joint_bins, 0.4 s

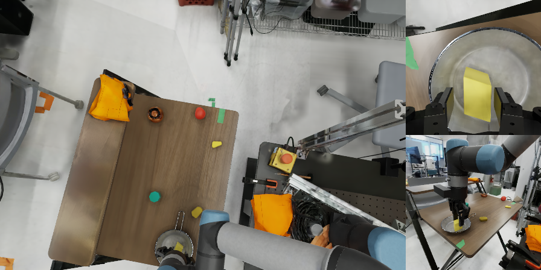R joints -175 -58 106 -138 -90 -77, 571 183 50, -1 0 -100, 99 -15 0, 40. Camera 537 -76 1025, 4 -17 -98, -98 -21 0

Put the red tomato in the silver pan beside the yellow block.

117 115 129 139 128 117 198
